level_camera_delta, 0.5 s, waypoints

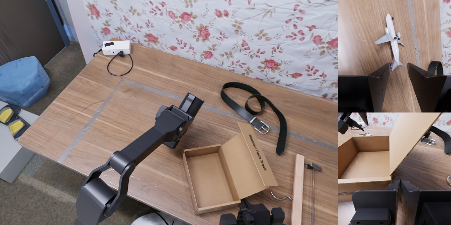R 243 742 174, -11 41 91, 99 2 12, 0. L 56 705 450, 11 79 60, 51 -56 65, 32. Camera 783, 1 82 57, 100 -1 0

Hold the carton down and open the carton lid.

R501500500500500500500 L486515514499486495499
